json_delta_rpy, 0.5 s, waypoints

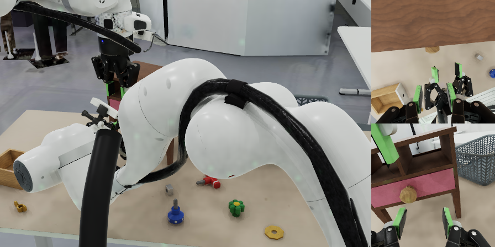R 549 120 134, 91 -40 -13, -42 -86 -28, 55. L 566 150 231, 0 0 -100, -42 -91 0, 40. Camera -410 -157 671, 88 12 -46, 13 -99 0

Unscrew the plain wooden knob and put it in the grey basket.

{"right": {"position": {"x": 27.3, "y": 24.2, "z": 8.6}, "rotation": {"roll": 7.0, "pitch": -11.1, "yaw": -2.7}}, "left": {"position": {"x": 0.2, "y": -0.2, "z": -0.2}, "grip": 0.50}}
